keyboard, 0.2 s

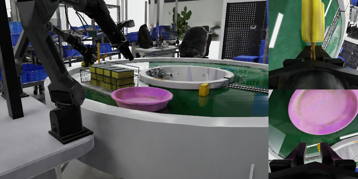R -23 103 918, 52 82 25, -39 -4 92, 27. L -292 215 1628, 28 60 75, 3 -79 61, 7. Camera 327, 0 25 97, 100 0 0

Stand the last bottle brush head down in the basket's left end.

R> x1 L> a3 r22 s42 k7 e1 l15 x7
